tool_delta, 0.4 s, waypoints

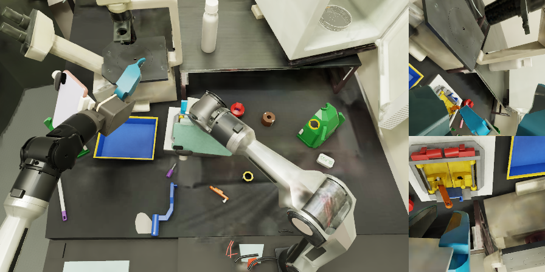R 9 697 438, -12 86 50, -98 -17 6, 24. L -149 571 428, 28 45 85, 43 -85 31, 22. Camera 846, 4 89 46, 100 -5 0

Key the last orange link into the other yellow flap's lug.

R516477464500504552501 L500500500500500500501
